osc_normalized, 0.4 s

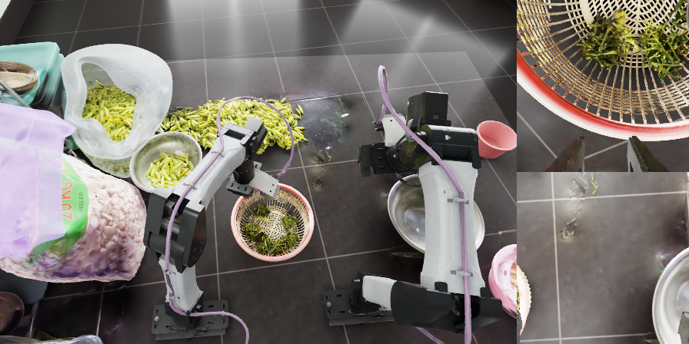R 274 -271 310, 46 0 -89, 1 -100 0, 90. L 308 54 144, -3 -4 -100, -91 42 1, 25. Camera -81 35 892, 52 -2 -86, -7 -100 -2

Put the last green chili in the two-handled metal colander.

[0.000, 0.000, 0.000, 0.000, 0.000, 0.000, -1.00, -0.214, -0.296, -0.335, 0.066, 0.005, -0.336, 0.43]
